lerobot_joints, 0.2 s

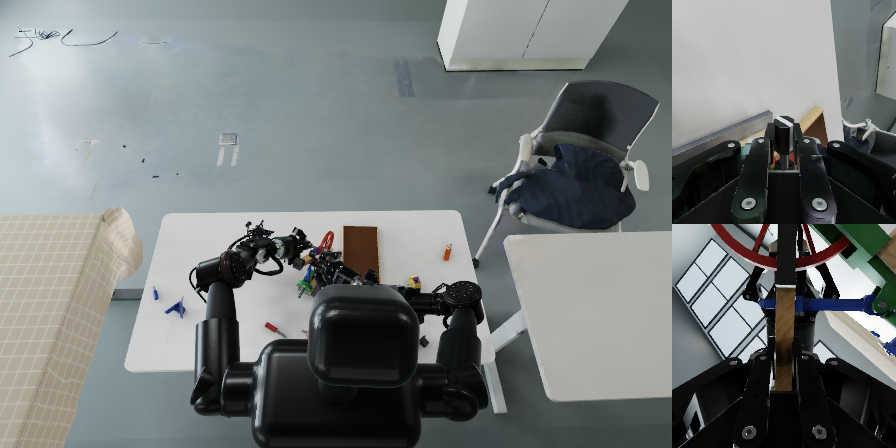R joints 62 -14 -9 83 32 3 29, 423 77 196, 59 79 -17, -65 34 -68, 17. L joints -89 10 56 -52 -54 -21 -1, 534 109 93, 50 -49 -71, 68 -28 68, 19. Camera -134 13 1267, 54 -1 -84, 1 -100 2
{"right_j1.pos": 61.5, "right_j2.pos": -13.6, "right_j3.pos": -9.2, "right_j4.pos": 83.0, "right_j5.pos": 31.8, "right_j6.pos": 2.9, "right_j7.pos": 29.1, "right_grip.pos": 19, "left_j1.pos": -88.5, "left_j2.pos": 9.6, "left_j3.pos": 55.6, "left_j4.pos": -52.4, "left_j5.pos": -54.3, "left_j6.pos": -20.7, "left_j7.pos": -0.8, "left_grip.pos": 21}

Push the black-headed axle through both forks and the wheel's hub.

{"right_j1.pos": 61.5, "right_j2.pos": -13.6, "right_j3.pos": -9.2, "right_j4.pos": 82.9, "right_j5.pos": 31.8, "right_j6.pos": 2.9, "right_j7.pos": 29.2, "right_grip.pos": 0, "left_j1.pos": -88.6, "left_j2.pos": 8.7, "left_j3.pos": 54.8, "left_j4.pos": -50.5, "left_j5.pos": -55.7, "left_j6.pos": -21.2, "left_j7.pos": 2.8, "left_grip.pos": 0}
